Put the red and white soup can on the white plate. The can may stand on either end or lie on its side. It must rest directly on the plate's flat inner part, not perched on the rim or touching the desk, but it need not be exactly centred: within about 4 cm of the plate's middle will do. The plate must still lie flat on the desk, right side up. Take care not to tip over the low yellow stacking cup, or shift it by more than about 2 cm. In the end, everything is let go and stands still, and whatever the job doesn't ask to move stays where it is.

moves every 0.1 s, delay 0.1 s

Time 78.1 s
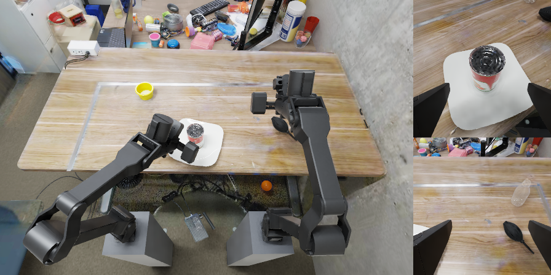C559 R557644376500561579600501499086 L483678359542564564584500445086

hold
hold
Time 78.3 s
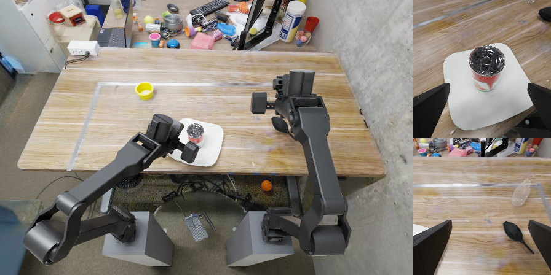C559 R557644376500561579600501499086 L483678359542564564584500445086

hold
hold
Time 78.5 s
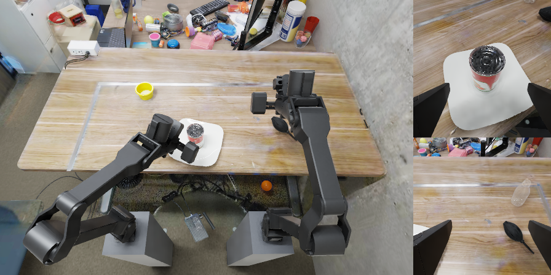C559 R557644376500561579600501499086 L483678359542564564584500445086

hold
hold
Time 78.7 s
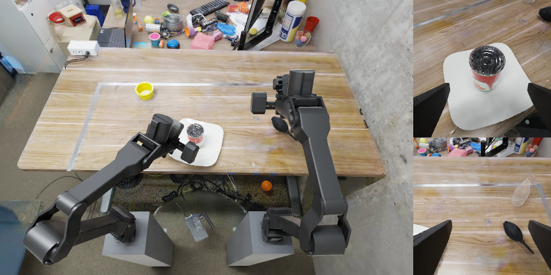C559 R557644376500561579600501499086 L483678359542564564584500445086

hold
hold
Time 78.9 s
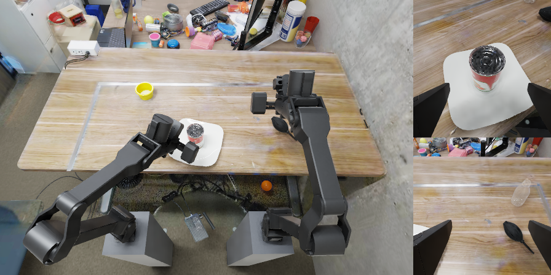C559 R557644376500561579600501499086 L483678359542564564584500445086

hold
hold
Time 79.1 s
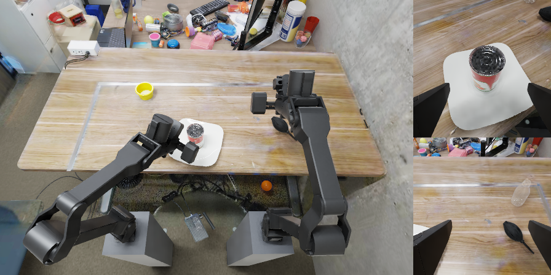C559 R557644376500561579600501499086 L483678359542564564584500445086

hold
